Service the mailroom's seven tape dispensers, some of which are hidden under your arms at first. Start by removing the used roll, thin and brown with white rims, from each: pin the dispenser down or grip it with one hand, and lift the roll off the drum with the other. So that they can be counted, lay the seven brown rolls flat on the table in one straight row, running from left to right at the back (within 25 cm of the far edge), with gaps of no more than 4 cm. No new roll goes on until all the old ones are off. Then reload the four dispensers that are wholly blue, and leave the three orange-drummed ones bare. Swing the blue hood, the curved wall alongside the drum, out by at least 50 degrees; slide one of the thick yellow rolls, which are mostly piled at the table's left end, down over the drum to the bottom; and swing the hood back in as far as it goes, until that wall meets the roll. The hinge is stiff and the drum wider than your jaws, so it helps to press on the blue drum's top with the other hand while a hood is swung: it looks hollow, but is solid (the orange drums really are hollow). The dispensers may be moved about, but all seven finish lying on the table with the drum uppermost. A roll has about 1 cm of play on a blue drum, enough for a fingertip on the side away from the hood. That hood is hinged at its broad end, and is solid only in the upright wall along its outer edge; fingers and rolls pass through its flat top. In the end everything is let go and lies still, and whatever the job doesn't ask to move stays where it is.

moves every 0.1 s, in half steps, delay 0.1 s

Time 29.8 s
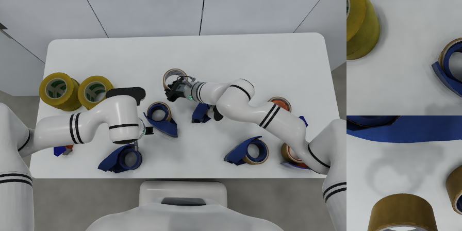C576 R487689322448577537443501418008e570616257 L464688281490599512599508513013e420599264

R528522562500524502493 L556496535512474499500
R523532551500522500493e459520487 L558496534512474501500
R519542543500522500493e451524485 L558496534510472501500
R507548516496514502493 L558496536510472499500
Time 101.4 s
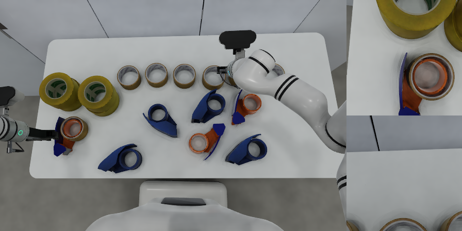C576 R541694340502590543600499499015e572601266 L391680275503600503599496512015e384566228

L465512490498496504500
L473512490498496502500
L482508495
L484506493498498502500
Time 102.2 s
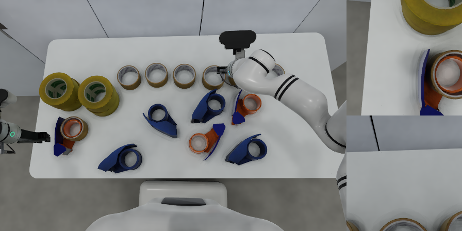C576 R541694340502590543600499499015e572601266 L382683273500600501599500513015e384568228

L486506495
L492504494
L498502496
hold
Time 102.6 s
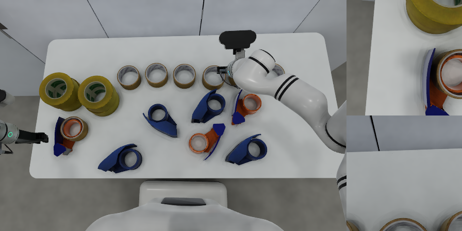C576 R541694340502590543600499499015e572601266 L380683273500600500599500513015e384570229

hold
L500514502
L498528508
L497544514
L497552518
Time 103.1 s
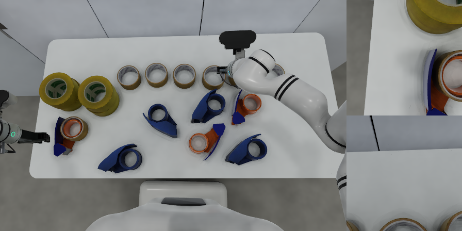C576 R541694340502590543600499499015e572601266 L380687274500600500599500514015e384573230

L499554516
L499546512
L500536508500498502500
L500530504
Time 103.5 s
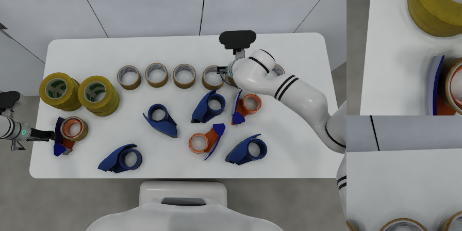C576 R541694340502590543600499499015e572601266 L380696276500600500599500514015e385581234

L500526502
L498522500
L496518500
L498516500
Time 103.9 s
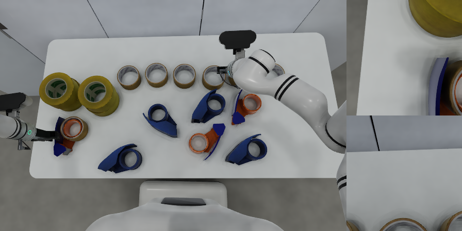C576 R541694340502590543600499499015e572601266 L380701277500600500599500514015e386585235

L498516498
L498516498
L496514498
L496508498498500500485
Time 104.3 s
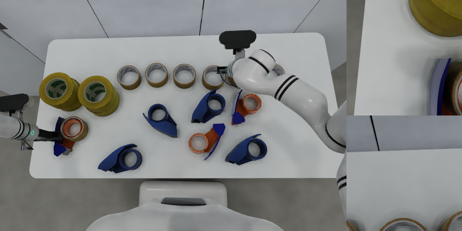C576 R541694340502590543600499499015e572601266 L380704277500600501599500514015e387587235

L496504498498500500485
L498502500500500500494
L500502500500502500495
L500502500500502500495
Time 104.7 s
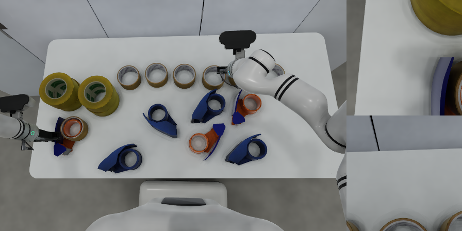C576 R541694340502590543600499499015e572601266 L380705277500600500599500514005e387588236

L500500500500500500495
R496500492498494500500 L500480500
R491498481498490500500 L500458500
R489498475498488502500 L508438498500506502495
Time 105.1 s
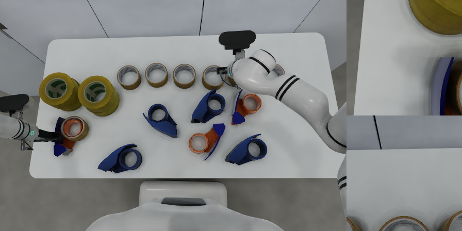C576 R541693339501591542600499501015e573601266 L380703277500600499599500514005e387586235

R490498473498486502500 L522432499502514502495
R493500480498488500500 L524444499502514500495
R490500473498484500500 L530456496500512500495
R486498463496480502500 L545458493500514500495
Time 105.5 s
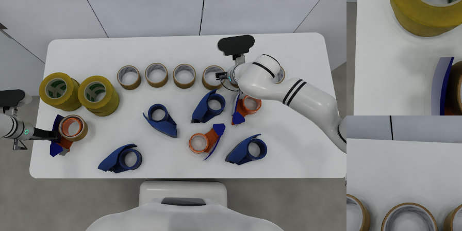C576 R539693334496591541599499511015e578600264 L385692276500600500600500507005e385576233

R485498457496478502500 L561464492500518500495
R484496459498478502500 L559468492500518502495
R482498459498478504500 L563474490500518500495
R482498459498478504500 L565478490502516500495
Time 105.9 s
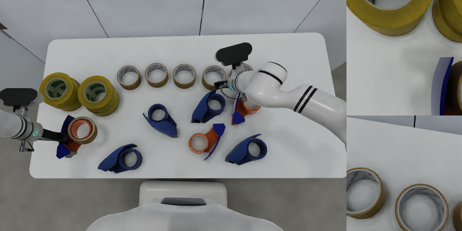C576 R536693326489592537597501526015e584600262 L397685274500600499600500497005e386570233

R482496459498478504500 L565482490502516502495
R482496459498478504500 L567484490500518500495
R482496461500478504500 L567486490500518500495
R482498459500478504500 L567490488500516500495
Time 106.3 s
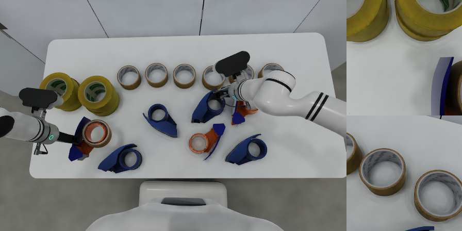C576 R532692318481592534591504541015e590599260 L411682272500600500599500487005e387567236

R480498459500478504500 L571494486500518500495
R482496459502478504500 L571496488500518500495
R482496459502478504500 L571496486498518500495
R482498459502478504500 L571498488498518500495
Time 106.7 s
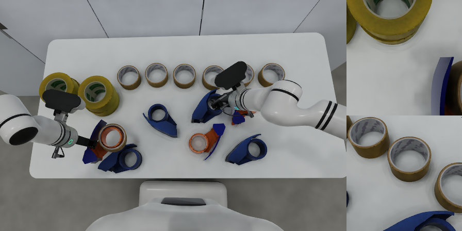C576 R529691309474592530583506555015e594599257 L425681270500600500597500476005e390568241

R480496459502478506500 L571500488500518500495
R483496457502478506500 L571502486500518500495
R484496459502480506500 L571504486500518500495
R482496459502480506500 L571506486500518500495
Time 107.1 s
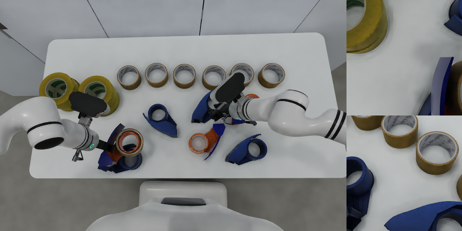C576 R525691300466590527573507568015e598598254 L439681267500600500594500466005e395572250

R482496459504478506500 L571510486500520500495
R482498459504478506500 L571512486500518500495
R482498459504480506500 L571514486500518500495e550544539
R482496459506480506500 L569514486500518500495e552544537
